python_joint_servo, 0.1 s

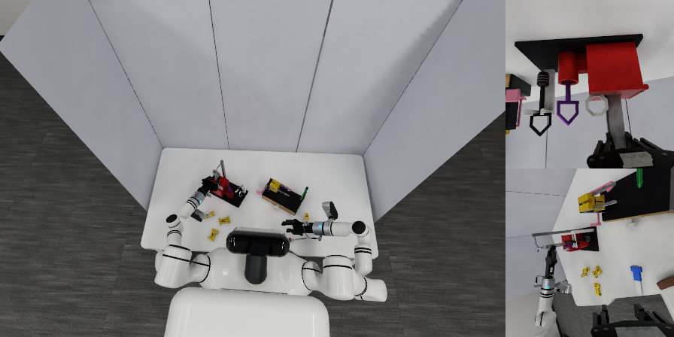R joints -4 100 -87 -92 90 84 20, 251 -131 207, 16 81 -57, -34 -50 -80, 46. L joints -15 -117 74 46 -113 -42 -63, 499 229 153, 86 -42 -29, 44 90 1, 22. Camera -151 -2 1458, 48 3 -88, 7 -100 0
right.servo_j([-0.067, 1.745, -1.515, -1.612, 1.565, 1.466, 0.341])
right.gripper.move(0.046)
left.servo_j([-0.254, -2.038, 1.286, 0.804, -1.980, -0.736, -1.103])
left.gripper.move(0.022)

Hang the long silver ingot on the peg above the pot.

left.servo_j([-0.277, -2.044, 1.264, 0.750, -2.001, -0.753, -1.064])
left.gripper.move(0.010)
